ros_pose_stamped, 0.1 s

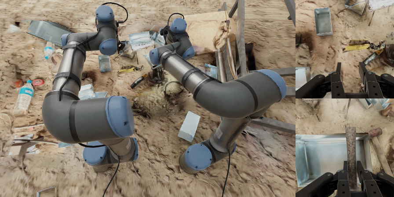R 644 -108 260, 38 8 -92, 35 -93 7, 20. L 569 218 330, 33 6 -94, 17 -99 -1, 35. Camera -169 -5 977, 54 1 -84, 4 -100 1
right_pose: {position: {x: 0.6438, y: -0.1076, z: 0.2598}, orientation: {x: -0.963, y: -0.182, z: -0.198, w: 0.003}}
right_gripper: {position: 0.0196}
left_pose: {position: {x: 0.5691, y: 0.2179, z: 0.3304}, orientation: {x: -0.982, y: -0.084, z: -0.169, w: 0.018}}
left_gripper: {position: 0.0349}

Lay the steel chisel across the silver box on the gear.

right_pose: {position: {x: 0.6441, y: -0.1064, z: 0.2580}, orientation: {x: -0.963, y: -0.183, z: -0.197, w: 0.003}}
right_gripper: {position: 0.0000}
left_pose: {position: {x: 0.5693, y: 0.2177, z: 0.3305}, orientation: {x: -0.982, y: -0.083, z: -0.169, w: 0.019}}
left_gripper: {position: 0.0346}
